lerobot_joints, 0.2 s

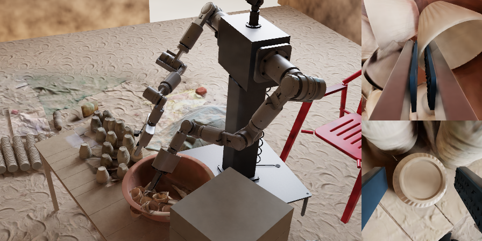R joints -46 105 43 -43 -2 76 70, 520 -122 63, 39 -18 -90, -39 -92 1, 59. L joints -106 -111 152 -52 41 80 -16, 531 166 62, 63 30 -72, -57 -44 -69, 5. Camera 867 1474 1346, -28 -78 -56, -94 34 0
{"right_j1.pos": -45.8, "right_j2.pos": 105.4, "right_j3.pos": 43.1, "right_j4.pos": -42.8, "right_j5.pos": -1.6, "right_j6.pos": 75.8, "right_j7.pos": 69.5, "right_grip.pos": 62, "left_j1.pos": -105.7, "left_j2.pos": -111.5, "left_j3.pos": 151.9, "left_j4.pos": -51.6, "left_j5.pos": 40.9, "left_j6.pos": 79.9, "left_j7.pos": -16.5, "left_grip.pos": 6}

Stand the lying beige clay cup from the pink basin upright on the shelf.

{"right_j1.pos": -45.7, "right_j2.pos": 105.5, "right_j3.pos": 42.9, "right_j4.pos": -43.1, "right_j5.pos": -1.8, "right_j6.pos": 76.3, "right_j7.pos": 69.6, "right_grip.pos": 67, "left_j1.pos": -105.7, "left_j2.pos": -111.5, "left_j3.pos": 151.9, "left_j4.pos": -51.6, "left_j5.pos": 40.9, "left_j6.pos": 79.8, "left_j7.pos": -16.5, "left_grip.pos": 0}
